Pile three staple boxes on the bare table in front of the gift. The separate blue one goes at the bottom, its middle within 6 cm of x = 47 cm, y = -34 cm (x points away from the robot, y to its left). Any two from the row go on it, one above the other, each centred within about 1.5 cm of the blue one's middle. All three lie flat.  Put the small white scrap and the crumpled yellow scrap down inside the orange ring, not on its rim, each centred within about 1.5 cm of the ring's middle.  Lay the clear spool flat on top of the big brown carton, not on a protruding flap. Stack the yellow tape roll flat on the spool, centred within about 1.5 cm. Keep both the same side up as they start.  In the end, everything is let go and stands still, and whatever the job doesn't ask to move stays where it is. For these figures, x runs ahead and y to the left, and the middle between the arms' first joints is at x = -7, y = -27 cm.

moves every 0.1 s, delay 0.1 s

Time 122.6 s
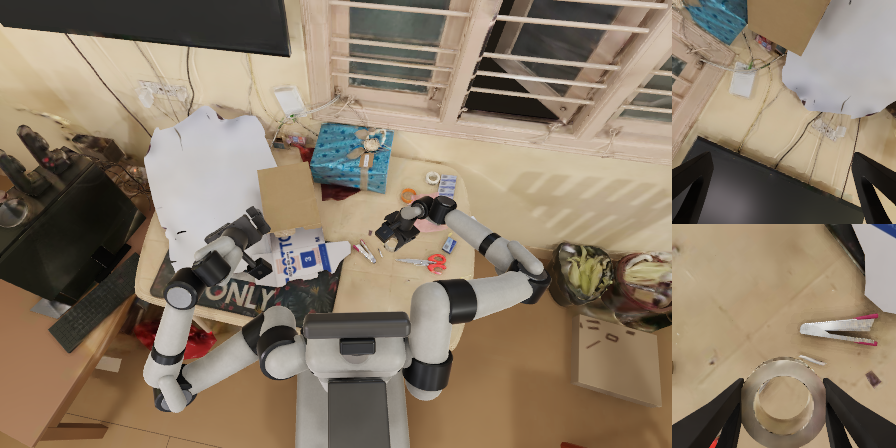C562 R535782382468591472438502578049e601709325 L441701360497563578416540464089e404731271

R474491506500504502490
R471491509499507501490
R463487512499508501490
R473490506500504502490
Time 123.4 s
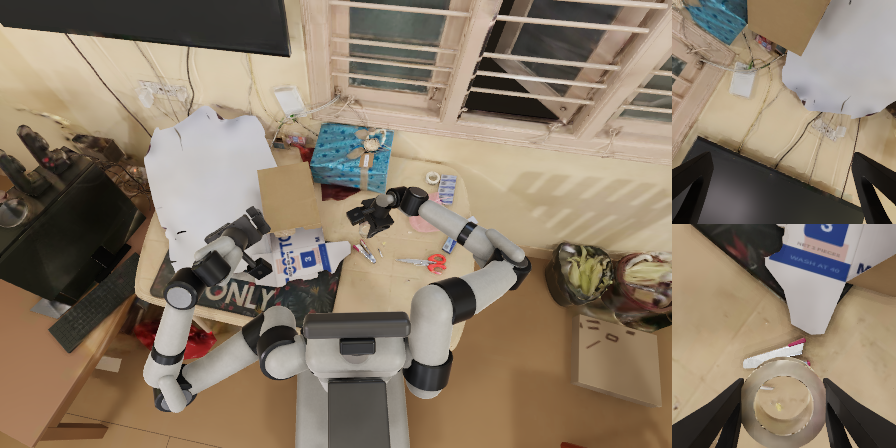C562 R514775391462590481455500589049e593711334 L441701360497563578416540464089e404731271

R477494507500504501490
R474495511499508500490
R464492513499508501490
R473493506500503502490
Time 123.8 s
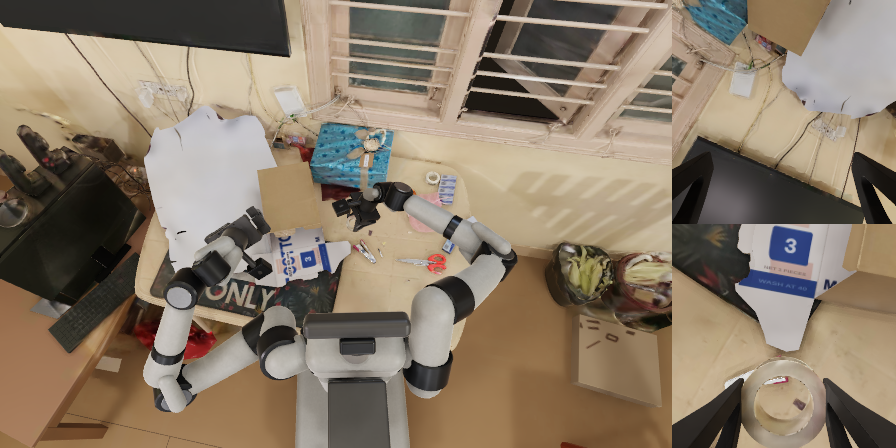C562 R504772396460591485464500593049e587713339 L441701360497563578416540464089e404731271

R475495506499504501490
R473496512499508500490
R462492514500508501490
R472493506500504501490
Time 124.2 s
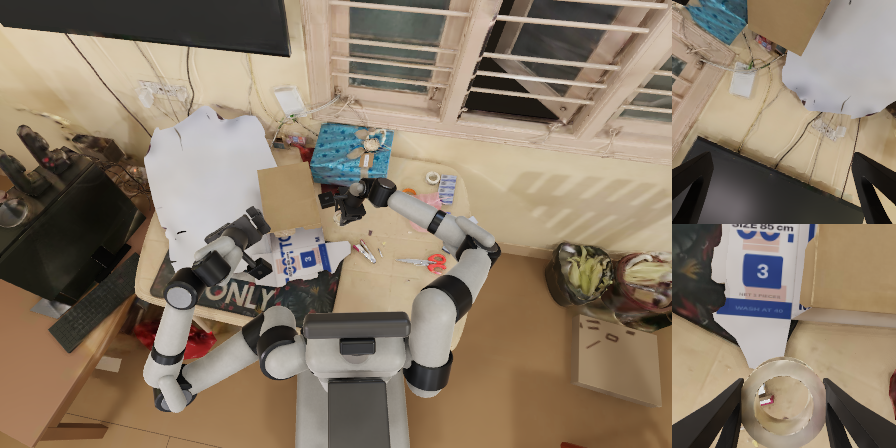C562 R494770400459590488473501596049e579715345 L441701360497563578416540464089e404731271

R476496508500505501490
R474499513500508500490
R464497515500509500490
R472495507500504501490
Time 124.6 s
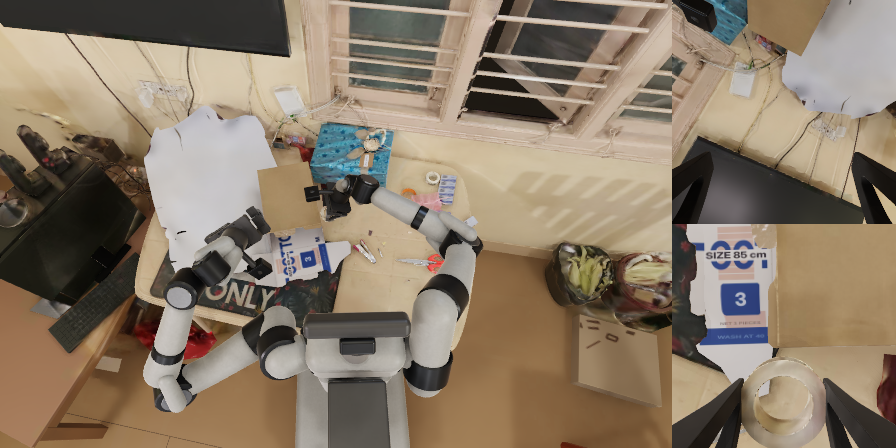C562 R484770404458590492484501599049e570716349 L441701360497563578416540464089e404731271

R474497510501504501490
R473503515500508500490
R466504515500509501490
R472500505500503502490
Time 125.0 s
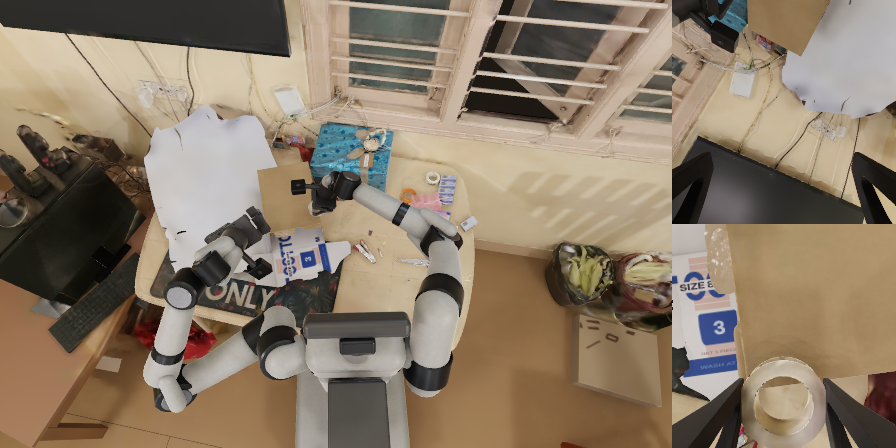C562 R473770410457590497494500600049e559718353 L441701360497563578416540464089e404731271

R480507503500503501490
R487514506499505500490
R486516505498505500490
R485511502499503501490
